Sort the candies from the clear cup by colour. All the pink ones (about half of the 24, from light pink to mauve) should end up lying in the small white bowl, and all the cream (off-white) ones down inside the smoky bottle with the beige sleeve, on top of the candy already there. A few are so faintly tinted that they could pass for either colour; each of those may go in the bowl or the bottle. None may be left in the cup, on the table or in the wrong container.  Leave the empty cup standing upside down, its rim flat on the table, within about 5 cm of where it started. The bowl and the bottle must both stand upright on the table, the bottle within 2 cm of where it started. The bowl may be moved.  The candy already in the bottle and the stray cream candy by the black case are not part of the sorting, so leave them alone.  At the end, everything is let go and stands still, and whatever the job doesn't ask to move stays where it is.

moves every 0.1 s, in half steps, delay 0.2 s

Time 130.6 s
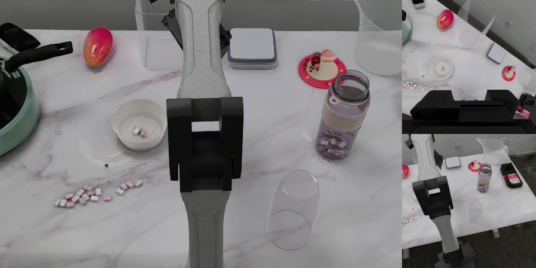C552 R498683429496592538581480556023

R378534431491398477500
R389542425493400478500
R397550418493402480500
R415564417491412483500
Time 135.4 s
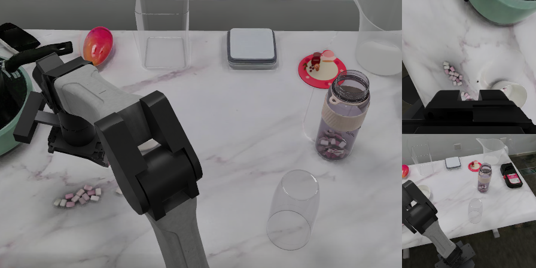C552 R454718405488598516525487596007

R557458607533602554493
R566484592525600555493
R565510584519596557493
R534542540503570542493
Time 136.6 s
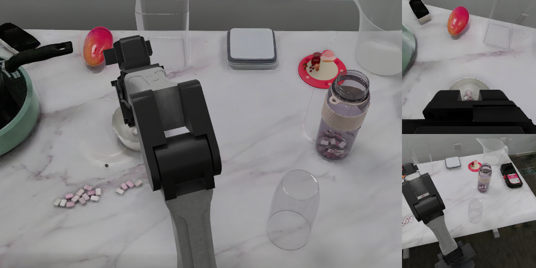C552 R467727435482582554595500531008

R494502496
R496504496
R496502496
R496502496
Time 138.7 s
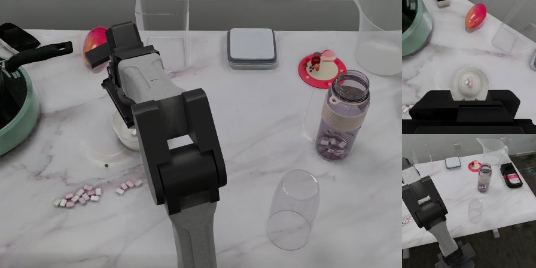C552 R469716425484589543581487557025

R523430485509390451500
R517430489507386457500
R513432489508384459500
R505438490504382466500
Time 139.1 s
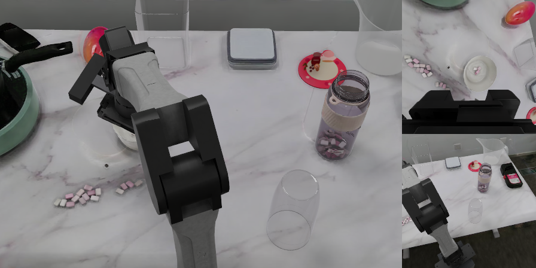C552 R474714415488595528537478590025

R499446486502382468500
R489474481494384472505
R478498475489388477505
R475532477487420483500
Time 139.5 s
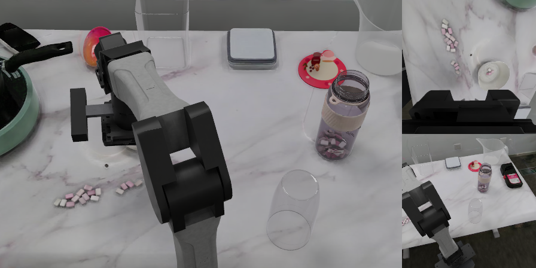C552 R477711409494599515480484597025

R475558481485450489500
R481558491490476493500
R488554493492488494500
R492536494496494496500
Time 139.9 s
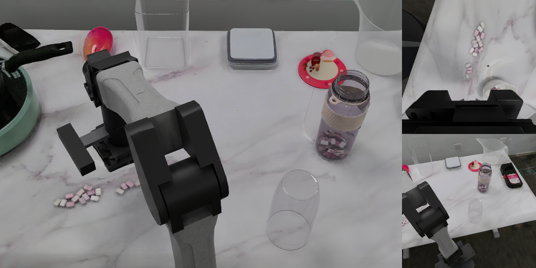C552 R473717404498600504445495583029

R492524496
R494518496498498498500
R496512496
R498506500
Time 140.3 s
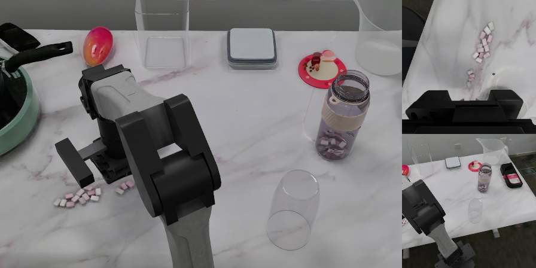C552 R472724403500600501442499582029

hold
hold
hold
hold
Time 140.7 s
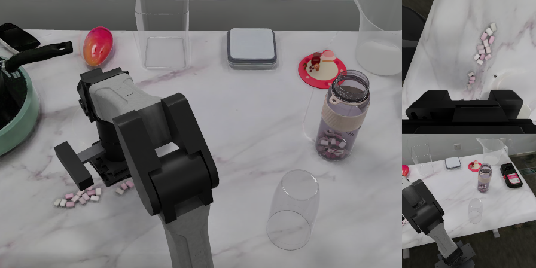C552 R471725403500600500442500581029

R498508498500502500500
R496516494
R493532488496504498500
R495542486494504496500
R495542488494504496500
R497534488496504498500
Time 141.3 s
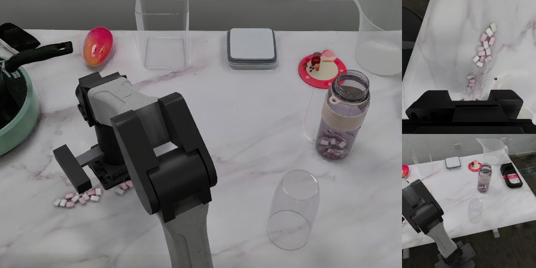C552 R470728402500600500443500582029

R498522494
R498516498
R500510500
R500506498
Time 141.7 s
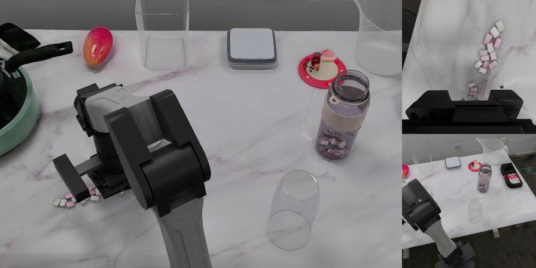C552 R469734401501600498444502583029

hold
hold
R500500500500500500471
R500500500500500500471
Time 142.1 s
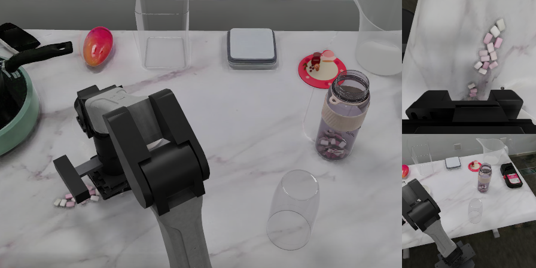C552 R469735401501600498444502583029

R500500500500500500486
R500500500500500500494
R500500500500500500494
R500500500500500500494
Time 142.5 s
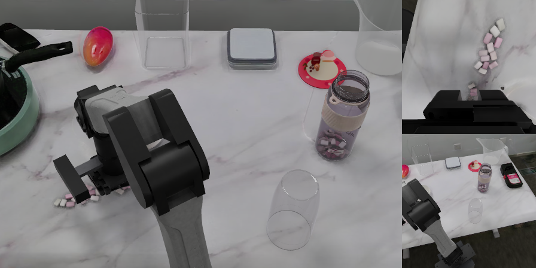C552 R469735401501600498444502583007

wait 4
R494472506508500504494
R491444515517500509494
R492396527517504511494
R492352537517508509494
R505320558521524513494
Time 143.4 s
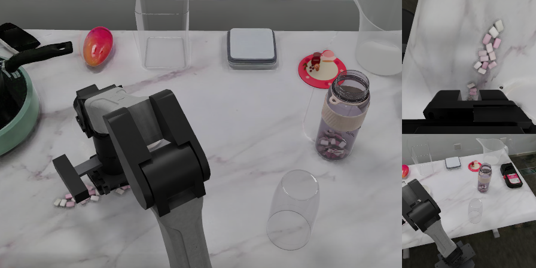C552 R469733401501600499444501583007

R520306573527540516494
R562314572531564518494
R590326569531582520494
R616352561531598522494
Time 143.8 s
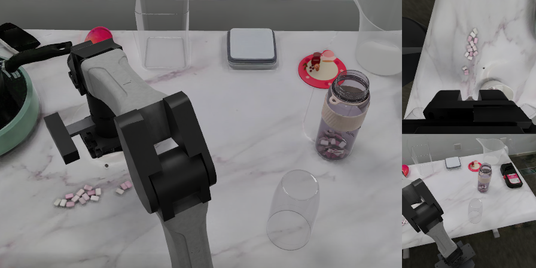C552 R470709407499600503454497589007

R628370556534606524494
R635400546530612524494
R638418536528614526494
R640438528526614527494
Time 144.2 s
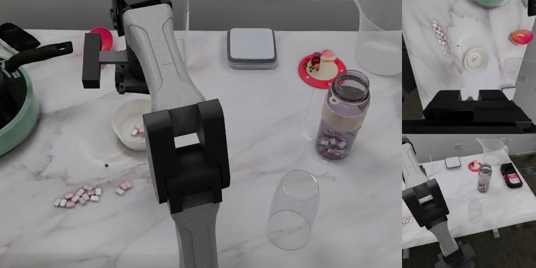C552 R488687418495598521503479598007

R644446521526614529494
R645450515532614528494
R645450511536612530494
R648452497538612530494
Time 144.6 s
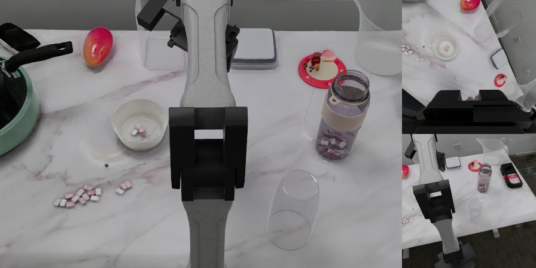C552 R512678424500593536560471574007

R650454493540610530494
R651460485542610532494
R651462479544608531494
R651474475546608531494
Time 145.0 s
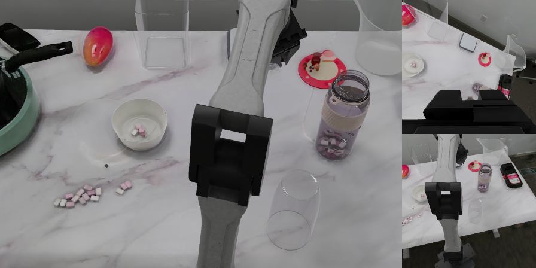C552 R537673426514586550593472522007

R649484475546606533494
R602522492532580532494
R559562510516556533494
R519570519504532526494
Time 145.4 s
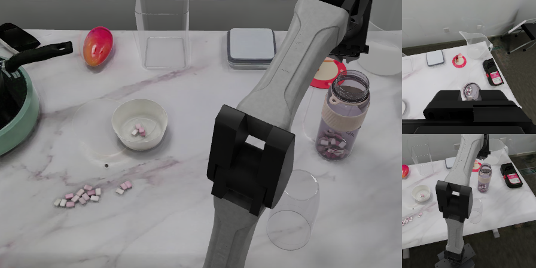C552 R564669424534575557592487463007

R501558518499518520494
R498528508501510510494
R498506506502506504494
R498500502502502502519
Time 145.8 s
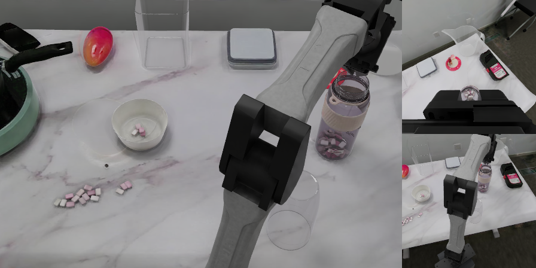C552 R569679426534578552584499447007

R498500500500502502519
R500500500500502500516
hold
hold
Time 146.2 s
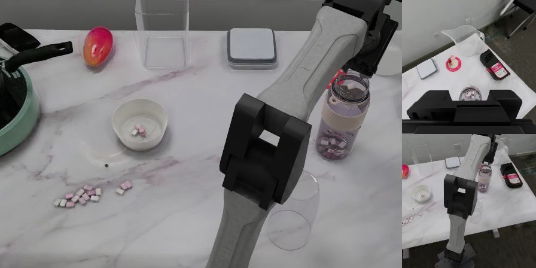C552 R569679427534578553584501445027

hold
hold
R495464490508500496500
R489428483515500491500
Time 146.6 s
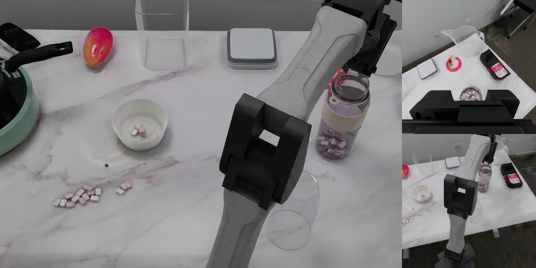C552 R569679427534578553583501445024

R442422495512496501500
R394420510509494511500
R351440525505492520500
R336460536505494524500
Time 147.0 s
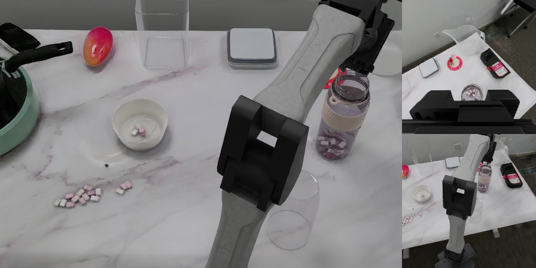C552 R564677426532579552584502446024

R331492518496498528500
R332498508494502530500
R335508496492504529500
R335518482488506529500
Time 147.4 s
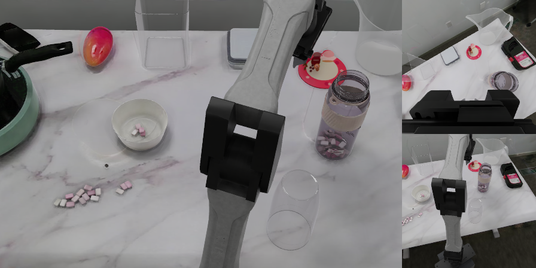C552 R535676430516585549587511452024

R337532460479506525500
R341530447479506523500
R350534435481508519500
R357538424481508517500
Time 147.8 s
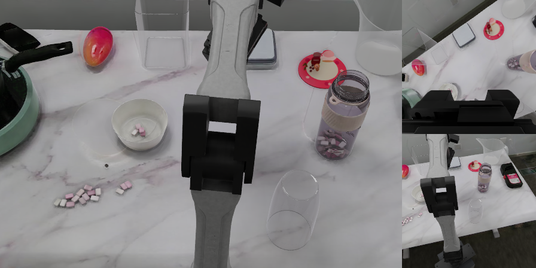C552 R506685429503593537586517452024

R371550416481510513500
R381558413481510509500
R396572408478512505500
R406582409478514503500
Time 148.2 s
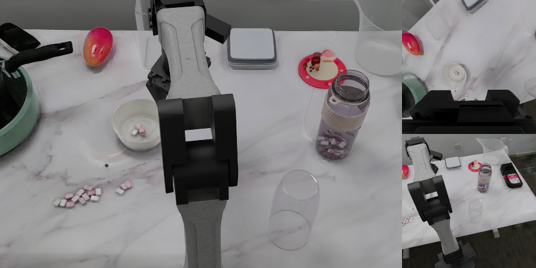C552 R481698416496598521586514451024

R432580436482516501500
R452572461486518499500
R471554486492516500500
R483550491490512499500
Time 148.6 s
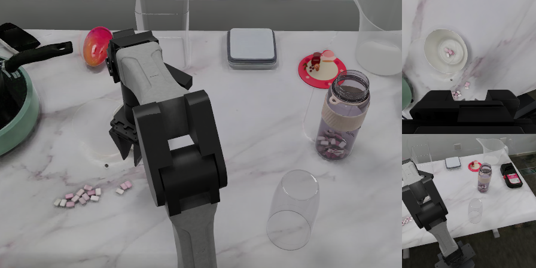C552 R466714402497600507585507447024

R492538492492510498500
R490528497496506500500
R490518497498504500500
R492514494
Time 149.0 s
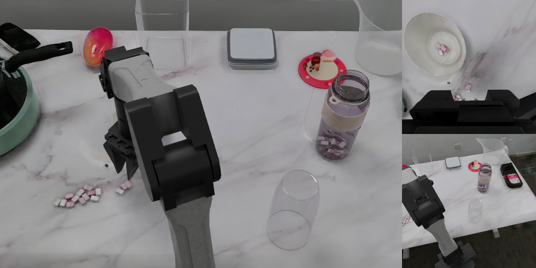C552 R463722400498600503581503442024

R496508496
R498504498
hold
hold
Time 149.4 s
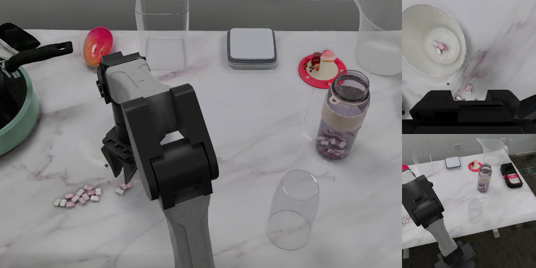C552 R462725400499600503581503441024

R496506492498476500508
R489512487498452498508
R483526483496456498500
R477534485496472498500
R485534491496486500500
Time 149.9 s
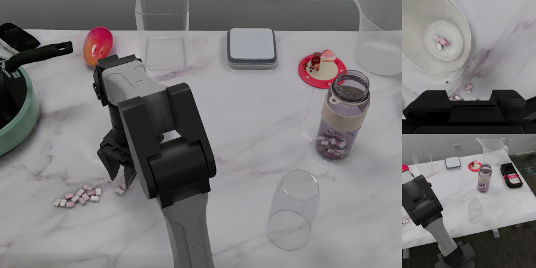C552 R461727398499600501586501449033

R491532489496494498500
R498524494
R498516498
R500508500
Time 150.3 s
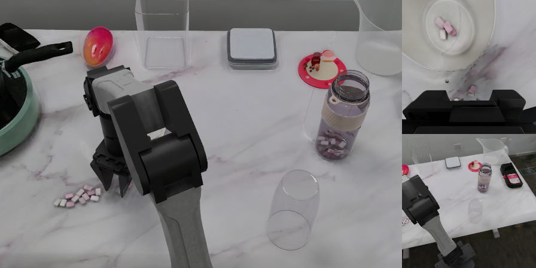C552 R458732396500600499590500456033

hold
hold
hold
R510500505500502500500
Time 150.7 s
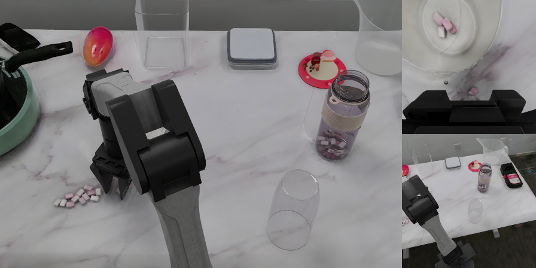C552 R457734396500600499590500456033

R519500511500506500500
R519500511500506500500
R515500509
R512500507
R510500507
R510500505
R510500505
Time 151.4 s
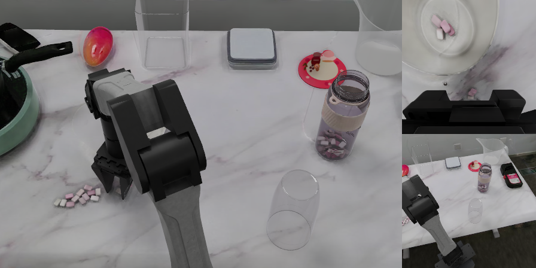C552 R458734397500600499590499456033

R510500507
R510500507
R510500507
R510500507
R510500507
R508500506
R504500504
hold
R500506500
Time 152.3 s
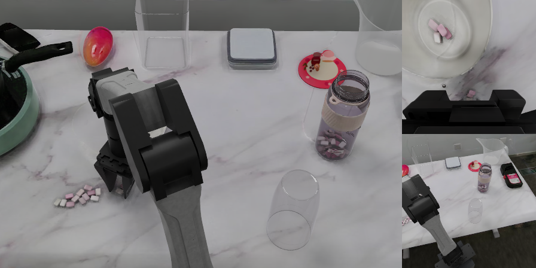C552 R459734397500600499589499454033

R498512498
R498512496
R500508494
R500506494498498500468
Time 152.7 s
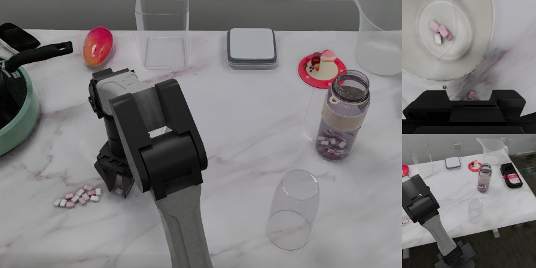C552 R459735398500600500589500454032

R500506494498498500468
R504506492496498498483
R503506490496498496489
R504506492496498496489
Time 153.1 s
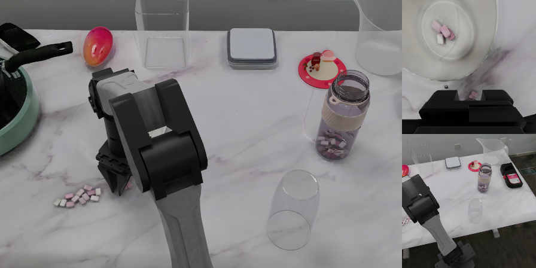C552 R458735398498600500589502454012

R504506492496498496489
R504504492
R504506492
R504506492
R504506492
R504506492
R504504492
R504504492
R504506492
R504506492
R498468502508498504490
R495428512521498509490
R490376505521498509490
R488330497516498507490
R483364509516498507490
R477416525521500509490
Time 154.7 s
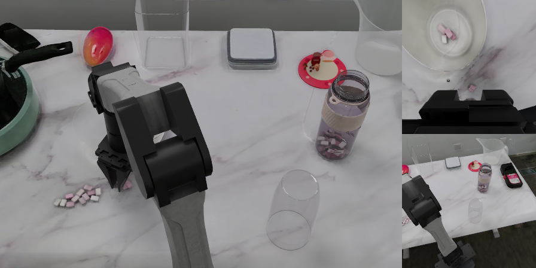C552 R459726396498600501589502454012

R490510501500498498490
R501572480483498491490
R501568478483498491490
R501544476486498493490
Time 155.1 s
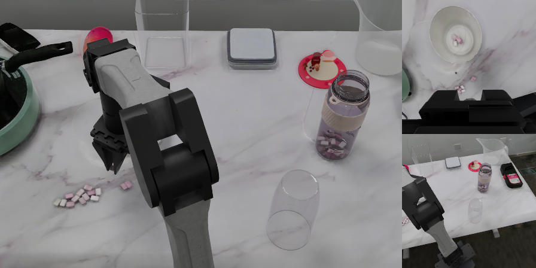C552 R458717399496600505589506454012

R495504490
R492492498
R492492498
R492492498
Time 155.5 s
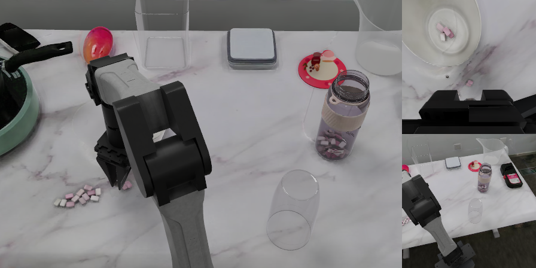C552 R459725396500600497589499454012

R492492498
R492492498
R492492498
R494492500
R496492502
R498492502
R498492502
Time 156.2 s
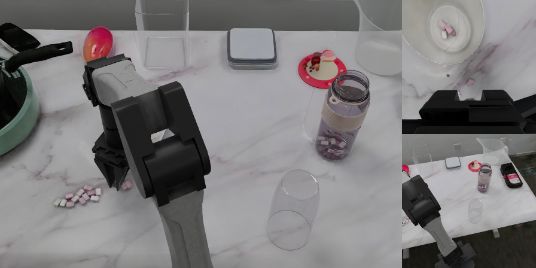C552 R458725395500600497589499455012

R498492502
R498492502
R498492502
R498492502
R498492502
R500492504
R500492504
R496464508512500505490
R495436512523500511490
R497396524523502511490
R502372530516502507490
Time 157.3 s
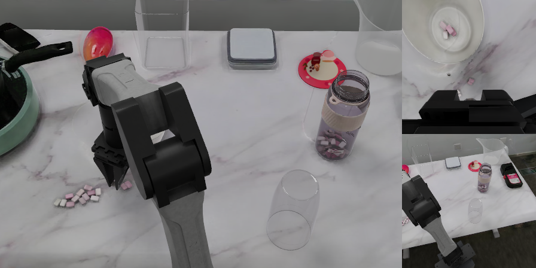C552 R458723396498600500589501455012

R519362553518502507490
R538358572525502509490
R577372582528502506490
R603390588530500502490
